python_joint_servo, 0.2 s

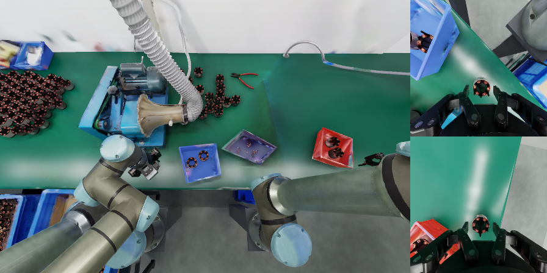R joints 11 -74 118 -134 -90 -179, 227 -713 49, 0 0 -100, -98 -18 0, 66. L joints 58 -114 154 -130 -90 -76, 264 246 50, 0 0 -100, -71 70 0, 65. Camera 150 6 788, 32 0 -95, 0 -100 0
right.servo_j([0.187, -1.297, 2.059, -2.344, -1.569, -3.118])
right.gripper.move(0.066)
left.servo_j([1.019, -1.995, 2.684, -2.274, -1.573, -1.330])
left.gripper.move(0.065)

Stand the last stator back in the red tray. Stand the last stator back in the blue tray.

right.servo_j([0.187, -1.285, 2.064, -2.358, -1.569, -3.119])
left.servo_j([1.020, -1.976, 2.696, -2.304, -1.573, -1.328])
